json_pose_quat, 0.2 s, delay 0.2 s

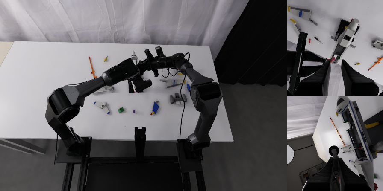R 404 -20 215, 27 84 -48, -31 -39 -87, 9. L 320 2 243, 54 -9 -84, -33 89 -31, 21. Camera -191 -29 918, 49 -1 -87, 2 -100 2
{"right": {"position": [0.404, -0.020, 0.215], "rotation": [0.510, -0.834, 0.207, -0.035], "gripper": 0.009}, "left": {"position": [0.320, 0.002, 0.243], "rotation": [0.266, -0.205, 0.936, -0.108], "gripper": 0.021}}

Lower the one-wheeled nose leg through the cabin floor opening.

{"right": {"gripper": 0.000}, "left": {"position": [0.332, 0.000, 0.241], "rotation": [0.354, -0.049, 0.934, -0.031], "gripper": 0.022}}
